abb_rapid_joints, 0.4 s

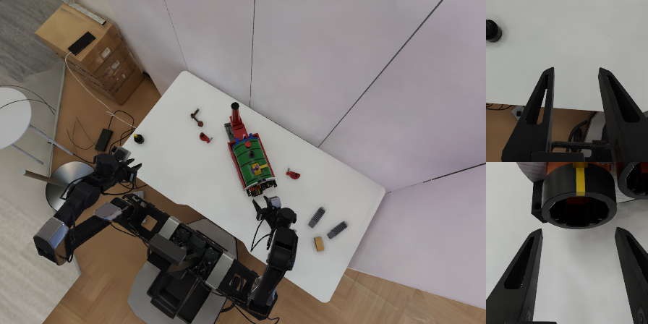R joints 13 128 -25 -62 43 -6, 341 -136 86, 40 79 -47, 74 -58 -34, 54. L joints 6 56 -44 36 -1 1, 182 342 268, 67 5 -74, 6 -100 -1, 34. Camera 165 -159 1323, 22 14 -97, 53 -85 0
T_ROB_R: MoveAbsJ [13.0,128.1,-25.3,-61.9,43.0,-6.0], vmax, fine, tool0;
T_ROB_R: g_MoveTo 53.6;
T_ROB_L: MoveAbsJ [5.8,55.7,-43.7,35.5,-1.5,1.0], vmax, fine, tool0;
T_ROB_L: g_MoveTo 34.5;

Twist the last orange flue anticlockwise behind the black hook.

T_ROB_R: MoveAbsJ [13.6,128.1,-26.8,-60.9,42.5,-5.6], vmax, fine, tool0;
T_ROB_R: g_MoveTo 12.8;
T_ROB_L: g_MoveTo 35.5;
